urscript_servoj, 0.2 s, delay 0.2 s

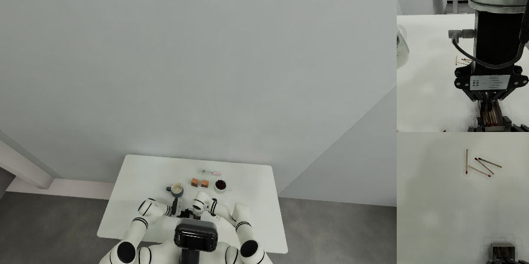R joints 54 119 -134 -71 42 83 161, 256 -51 22, 0 -1 -100, -100 7 0, 4. L joints -67 -122 -98 35 75 -68 158, 251 -17 16, -6 -78 -62, -100 8 1, 31. Camera -43 -13 1319, 62 -3 -79, -1 -100 3
servoj([0.9438, 2.0822, -2.3362, -1.2316, 0.7302, 1.4564, 2.8105]) # right
rq_move(240) # right
servoj([-1.1635, -2.1209, -1.7061, 0.6126, 1.3089, -1.1824, 2.7546]) # left
rq_move(126) # left

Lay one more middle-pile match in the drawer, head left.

servoj([0.9572, 2.0769, -2.3341, -1.2372, 0.7410, 1.4639, 2.7928]) # right
rq_move(209) # right
rq_move(132) # left
